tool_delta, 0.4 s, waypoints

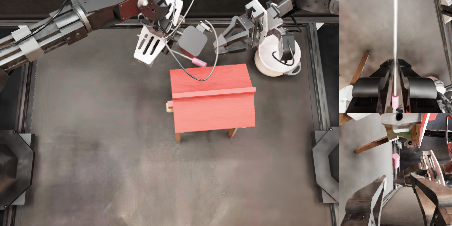R 112 554 272, -83 24 -50, -26 -97 -3, 34. L -9 579 286, 26 97 2, 48 -15 86, 4. Camera 705, -1 98 20, 100 1 0

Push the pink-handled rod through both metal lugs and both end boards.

R501499527500500501499 L501500500500500501496
